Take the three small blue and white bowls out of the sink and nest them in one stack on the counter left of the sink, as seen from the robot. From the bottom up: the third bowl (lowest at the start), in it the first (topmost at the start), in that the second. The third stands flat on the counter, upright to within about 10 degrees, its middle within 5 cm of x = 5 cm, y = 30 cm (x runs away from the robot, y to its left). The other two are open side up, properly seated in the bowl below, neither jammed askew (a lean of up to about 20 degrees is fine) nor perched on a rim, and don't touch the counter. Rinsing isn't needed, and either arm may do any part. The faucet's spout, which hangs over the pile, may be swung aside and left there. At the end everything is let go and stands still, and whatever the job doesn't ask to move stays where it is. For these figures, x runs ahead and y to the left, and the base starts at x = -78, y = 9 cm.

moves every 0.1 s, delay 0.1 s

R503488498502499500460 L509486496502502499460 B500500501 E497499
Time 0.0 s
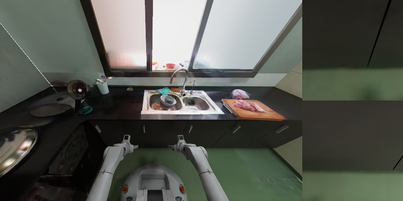C537 R556712345497588547600503501119e549603230 L451712345501589547600499499119e437603230 E500539

R506475496505498501460 L518472493504503499460
R511463492506496501460 L530463489505505498460
R515457490507496501460 L535459489505506498460
R518455494508495501462 L541460493505506498462
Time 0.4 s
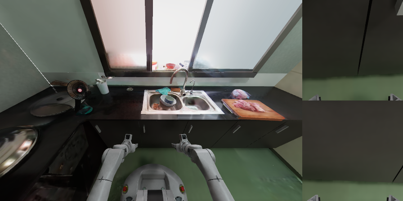C537 R558700345494584554600504505055e553602223 L459699344505585552600498494054e438602224 E500539

R518456496508495501486 L544462498506506498487
R520454501508495501500 L544463501506506498500
R519454502508495502500 L544463502506506499500
R519454504509495501500 L544463503506506499500
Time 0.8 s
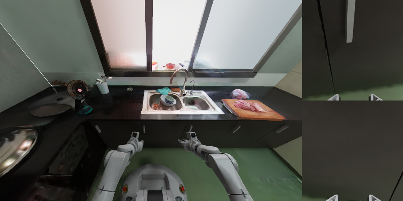C537 R565681345488577562599505512028e562599213 L477683344513580559599496484027e441601218 E500539

R518454504509495501500 L544462503506505498500
R517454503509495501500 L543463503506505498500
R517453503508495501500 L544463504506506498500
R516454505508495501500 L544462504506506498500
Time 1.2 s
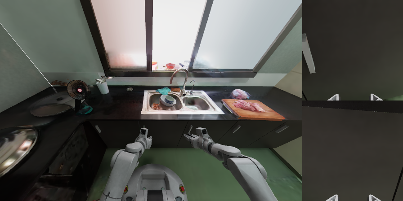C537 R573662348482569571598505519028e570597207 L496668345520574564597495476027e444601218 E500539

R516454508509495501500 L543461506507505498500
R515454511509495502500 L543461507507505498500
R514454513509495502500 L543460509507506498500
R513454517509495501500 L541460515507506499500
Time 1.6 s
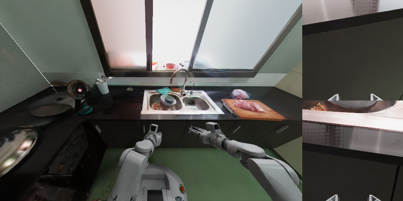C537 R580644351476559577596505526028e577595206 L514653347528567568594494467027e448602221 E500539

R513453521509495501500 L540460519507505499500
R513453524509495501500 L538460526507505498500
R513454525510496501500 L536461530507506498500
R512454525510496501500 L535460533507506498500
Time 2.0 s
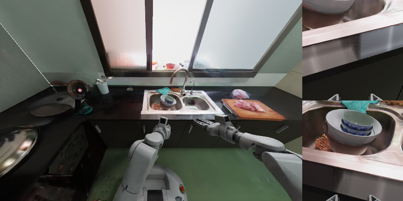C537 R585626359470549582594503533028e583596212 L530638355535560572591496459027e453604232 E500539

R513454524509495502500 L536460533507506498500
R511463520507496501500 L530466527505505498500
R509471516506497500500 L525473521504505499500
R504483509504499500500 L515485511502503499500
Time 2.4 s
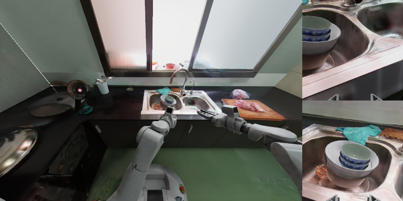C537 R589611367464540584592501539028e588596219 L542624367541553574588497453027e457604246 E500539

R502492504 L507494503
R501497501 L504500499
R500497501 L503500498
R500498501 L503500499
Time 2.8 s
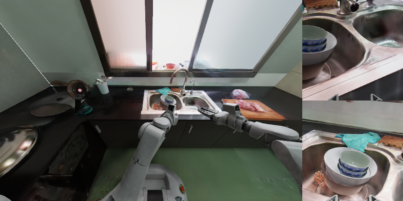C537 R590609368464538585592501539028e589596221 L544622369543552574587497451027e458603249 E500539

R500498501 L502500499
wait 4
B505501500
B510502500
B514504500
B518505500
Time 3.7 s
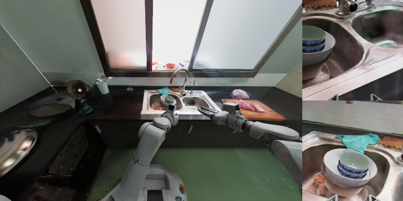C537 R590608369464538585592500539028e589596222 L545622369543552574587497451027e458603250 E500539

B520506500
B521506500
B522507500
B522507500
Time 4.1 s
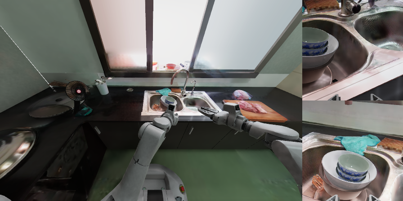C538 R594611366463538585592500540028e593599219 L548624366543552574588497452027e463606246 E500539

B522507500
B522507500
B521507500
B521507500
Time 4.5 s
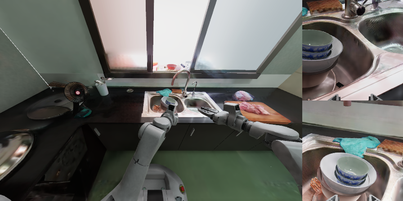C539 R595612365464538585592500539028e594600218 L549626365543552574587497451027e463607246 E500539

B521507500
B521507500
B522507500
B522507500
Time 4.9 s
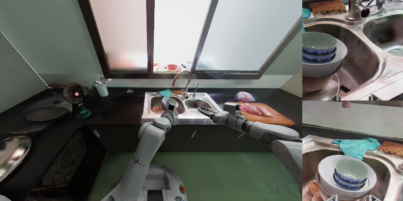C538 R596613368463538585592500540028e596602221 L551627368542552574588497452027e466609248 E500539

B522507500
B522507500
B521507500
B521507500
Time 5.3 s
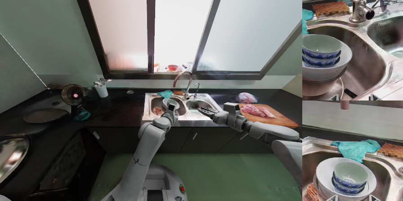C539 R592611367464538585592500539028e591599220 L546624367543552574587497451027e460606248 E500539

B521507500
B521507500
B521507500
B522507500
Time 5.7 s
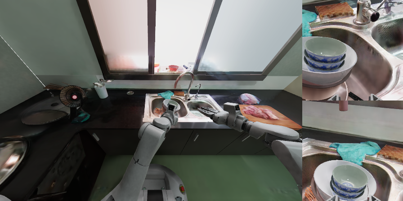C539 R592611366463538585592500540028e592600219 L546625366542552574588497452027e461607246 E500539

B522506500
B522506500
B522507500
B521507500
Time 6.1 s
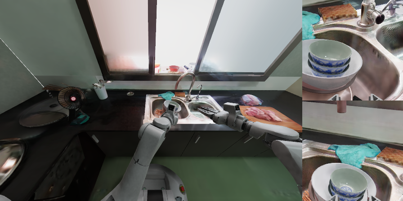C538 R591611367463538585592500539028e590599220 L545624367543552574587497451027e459606247 E500539

B521507500
B521507500
B521507500
B522507500
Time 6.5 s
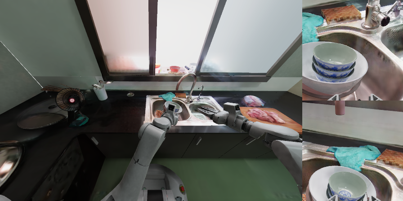C538 R592613366464538585592500539028e590602219 L547627367544552573587497451027e460608248 E500539

B522507500
B522507500
B522507500
B521507500
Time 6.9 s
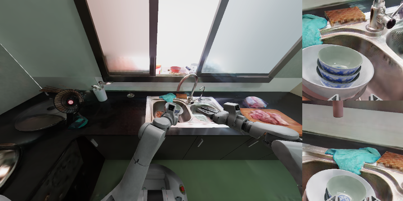C538 R588610369463538585592500540028e587599221 L542624368543552574587497452027e457605249 E500539

B521507500
B521507500
B521507500
B522507500
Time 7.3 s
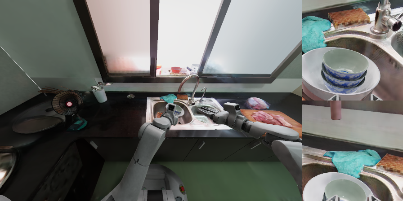C538 R591611368464538585592500539028e590600221 L545625367543552574587497451027e459607248 E500539

B522507500
B522507500
B522507500
B521507500
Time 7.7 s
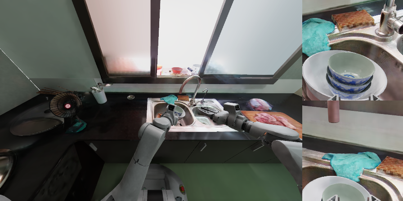C539 R593614368464538585592500539028e591603221 L547628368543552574587497451027e461610249 E500539

B521507500
B521506500
B521506500
B521506500
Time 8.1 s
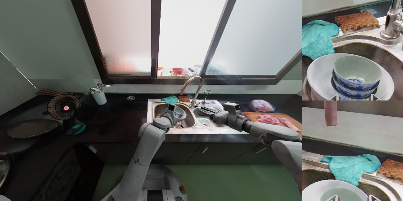C538 R592614372462538585591500541028e593603225 L546628371542552574588497452027e462609251 E500539

B522507500
B522507500
B517506500
B512505500
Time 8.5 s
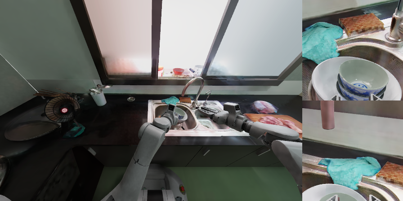C539 R588615366463538585592500539028e588604218 L543629366543552574587497451027e457610246 E500539

B507503500
hold
hold
hold
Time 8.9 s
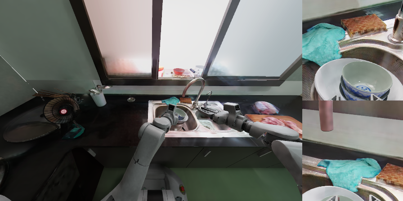C539 R592613366463538585592500540028e592602219 L546627365543552574587497451027e461608246 E500539

hold
R499503500499498499500 L502502504
R497505501497497498500 L504504509499500501500
R496507502497497498500 L505504512
R494509501496496498500 L503504513499500500500
R495510501496496498500 L501505514
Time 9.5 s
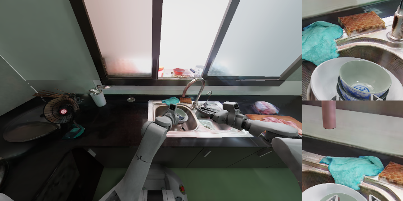C539 R591614366461540583590500543028e594601220 L549629367543554573587497451027e462608249 E500539

R496510501496497497500 L501503515499500500500
R495510501496497497500 L502503515e499497519
R495510501496496497500 L502504515498500501500e499496519
R496510501496496497500 L498506516
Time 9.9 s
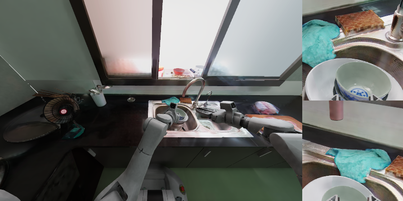C539 R589616367459545579588499547028e598599223 L551631371544555571586496450027e463607254 E500539

R496510501496497497500 L499505515
R496510501496497497500 L501504514499500500500
R496510501496496497500 L502503515
R496510501496496497500 L502503515499500500500
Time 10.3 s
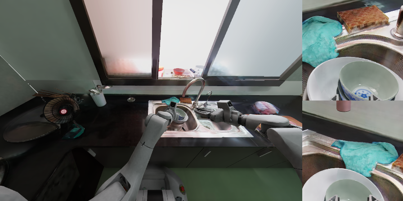C539 R587619367457550575586498551028e602598226 L552634376543557570586497449027e463605259 E500539

R496510501497497497500 L502504515498500500500e498494519
R497510501497497497500 L502503515e497494520
R496510500496497498500 L497504517499499502500
R497510501496497497500 L498504516
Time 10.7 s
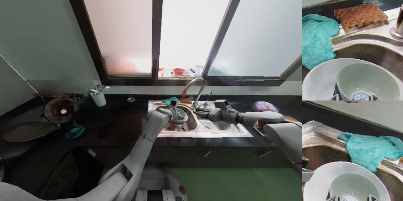C539 R586622368455554571583497555028e605596229 L554636380544559568586495448027e463603265 E500539

R497510501496496497500 L500503516
R497510501496496497500 L501504515499499500500
R497509501496497497500 L502503515e497492519
R497509501496497497500 L503502515499500500500e495491521
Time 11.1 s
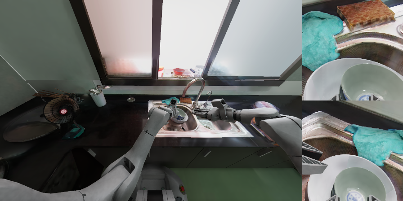C539 R584624369453558566580497559028e608594233 L556639384544560567586495449027e464601270 E500539

R498509501496497497500 L498504517499500502500
R498509501496497497500 L501503515
R498509501497497497500 L502502515
R498509501497497497500 L503502515499500500500
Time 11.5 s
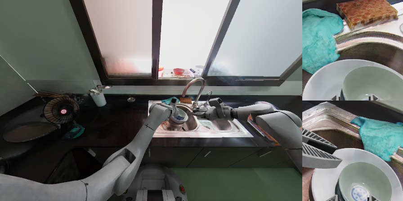C539 R582627369453563561577497563028e611592238 L557641389543562565585495448027e463598277 E500539

R497509501496497497500 L503503515e497489519
R498509501496497497500 L503502515499500500500e496488520
R499509501497497497500 L499503517
R499509501497497497500 L501503515499500501500
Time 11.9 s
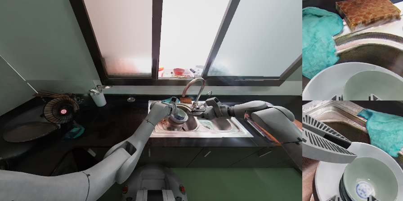C539 R580630369452567557575497567028e613590241 L558644393543564564585494448027e463594283 E500539

R498508501497496497500 L504503513
R500505501498498497500 L503499510
R500504502498498497500 L501500509e495491512
R498507500497498498500 L501502509499499500500e495490514
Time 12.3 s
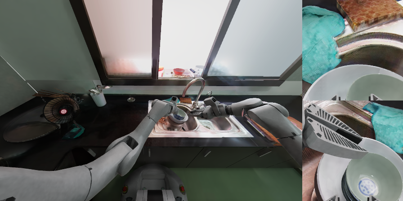C539 R579632370452570553572497570028e615588244 L560645396544565562585494447027e464591287 E500539

R500506501497498498500 L496504512
R500506500498498498500 L499502510
R501506501498499498500 L502502507500500500500
R500506500498499498500 L503502506
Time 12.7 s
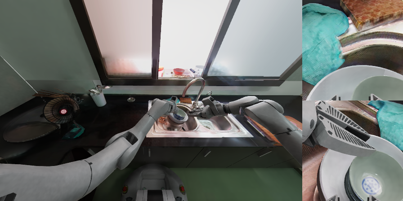C539 R578634370452572550569497572028e616586247 L560648399542566562585494448027e463588291 E500539

R501505500498499498500 L503501506
R501506499498499498500 L503502505e496493509
R501506499498499498500 L503502504e495493509
R501506499 L495502508
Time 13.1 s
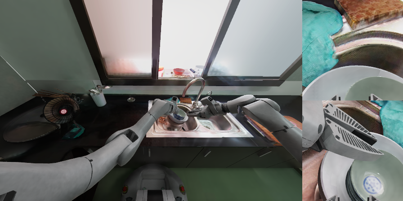C539 R577634371452574548568497573028e616586249 L562649400543566561585493447027e463586293 E500539

R501505500498499499500 L497501507
R501505499 L499501504
R502504500498499498500 L500501504
R501505499 L501501503
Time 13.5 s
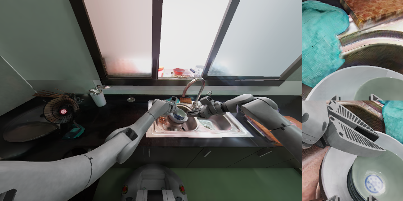C539 R577635371452575546567498574028e617585251 L561651401542566562585494448027e462585294 E500539

R502503500 L501500503e496495506
R502504499 L502499502e496494507
R502505498 L495500507
R502506498499499499500 L497501506
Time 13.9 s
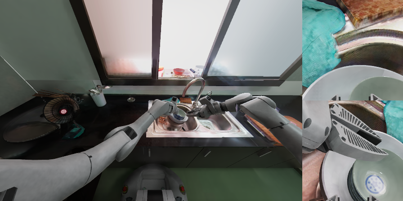C539 R577635371452575545567498574028e617585252 L562651401543566561585493447027e462584296 E500539

R501506498 L499501504
R500502500 L500500503
R500502500499499499500 L501500502
R500503500e504495503 L501500502
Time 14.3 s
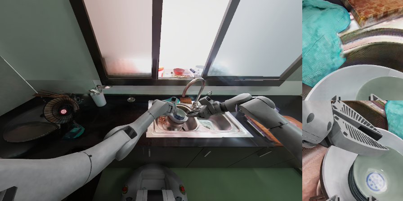C539 R577636371452576544566498575028e617584252 L561652402542566562585494448027e462583296 E500539

L501500502
L501500503e498495506
R498502499 L501500503e497494506
R498502499 L496498506
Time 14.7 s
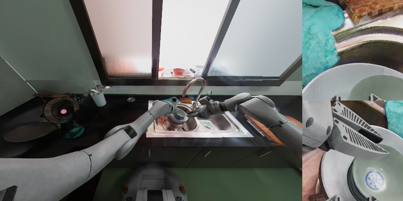C539 R577637371453577544566498575028e618583253 L563653401543566561585493447027e462583297 E500539

L497498505
L499499503
L499499502
hold
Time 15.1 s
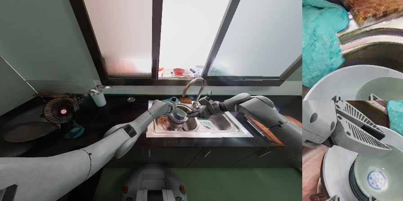C539 R577637371453577543566498575028e618583252 L562653403543566562585494448027e461582298 E500539

hold
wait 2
L500500501500500500473
L500500500500500500473
L500500500500500500491
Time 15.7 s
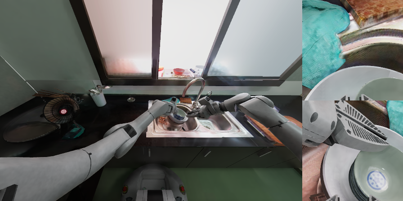C539 R577637371453577543566498575028e618583253 L562653403543566562585494448007e461582298 E500539

hold
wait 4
L502485501
L505470501
L492457499500500498496
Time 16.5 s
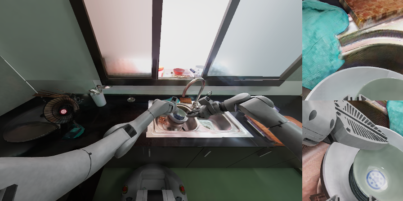C539 R577637371453577543566498575028e618583253 L562648403542566562585495448004e459582297 E500539

L478454496
L461462493500499498496
L456467490
L453470489500498498496
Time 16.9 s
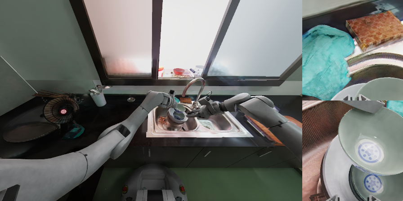C539 R577637371453577543566498575028e618583253 L553632400545564562585492448004e453585296 E500539

L454470489
L455471488500499498496e471507490
L455469488500499498496e472504492
L451469492500498499496
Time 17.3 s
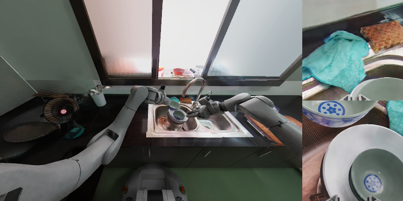C539 R577637371453577543566498575028e618583253 L536619395546563563585488449004e442589291 E500539

L453469491500498499496
L449467494501497499496
L449466496502497499496
L458473497e462484497
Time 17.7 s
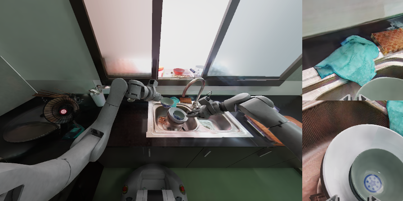C539 R577637371453577543566498575028e618583253 L520606390547562563586485451004e428586290 E500539

L467480498e467483498
L479487502
L490493504
L497496503
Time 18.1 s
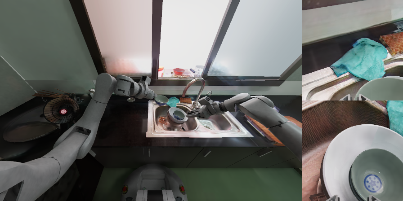C539 R577637371453577543566498575028e618583253 L510600388546562564586486451004e418582289 E500539

L498496503
L498496503
L498496503
L498497502
L499498501
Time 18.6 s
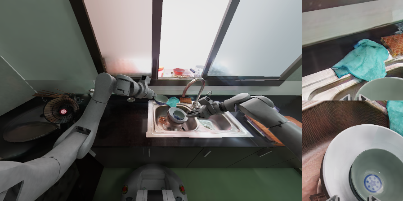C539 R577637371453577543566498575028e618583253 L509600389546561564586486451004e417582289 E500539

hold
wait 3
R498502503499500500500 L495501499
R495505505 L490503497
R496504508 L487506496e478492491
